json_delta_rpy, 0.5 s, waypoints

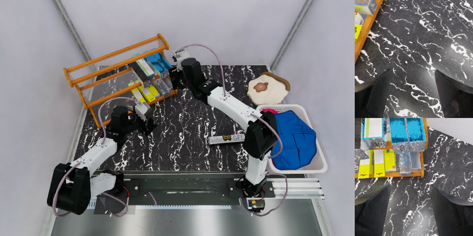R 449 30 251, 80 45 -41, 49 -87 -1, 60. L 297 158 118, 65 -65 -41, -71 -71 -1, 67. Camera -170 9 941, 51 2 -86, 1 -100 -2

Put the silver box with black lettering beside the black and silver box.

{"right": {"position": {"x": -13.2, "y": -54.2, "z": 7.8}, "rotation": {"roll": -1.5, "pitch": 1.7, "yaw": 2.0}, "grip": 0.81}, "left": {"position": {"x": -24.6, "y": -166.4, "z": 1.5}, "rotation": {"roll": -2.9, "pitch": -3.9, "yaw": -18.6}, "grip": 0.80}}
